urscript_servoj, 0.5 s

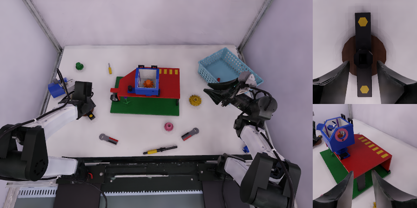R joints -20 64 22 60 -71 18, 290 -236 253, 61 79 12, 79 -61 0, 29. L joints -8 83 39 -14 -32 -37, 311 334 54, 53 45 -72, 64 -77 -2, 41. Camera -89 -10 837, 47 -2 -88, -2 -100 1
servoj([-0.3414, 1.1155, 0.3882, 1.0558, -1.2372, 0.3129]) # right
rq_move(169) # right
servoj([-0.1336, 1.4512, 0.6827, -0.2442, -0.5552, -0.6490]) # left
rq_move(134) # left

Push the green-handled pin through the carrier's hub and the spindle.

rq_move(170) # right
servoj([-0.1333, 1.4367, 0.7051, -0.2719, -0.5594, -0.6702]) # left
rq_move(133) # left
